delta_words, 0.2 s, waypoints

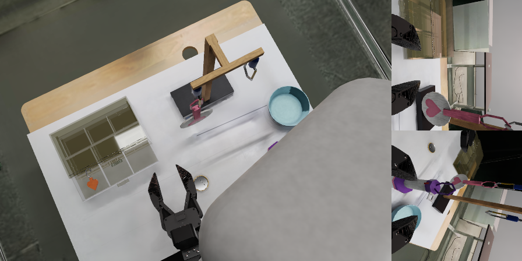R 322 782 83, -74 46 50, 48 -17 86, 60. L -72 875 54, -33 31 89, 94 -1 35, 52. Camera 1023, 0 98 18, 100 0 0

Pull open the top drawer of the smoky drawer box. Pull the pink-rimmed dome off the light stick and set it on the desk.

R left 4 down 21 away 3 tipnear 3 ccw 5 tipright 1 open 1 L left 24 down 12 near 17 tipnear 4 ccw 2 tipright 2 open 1
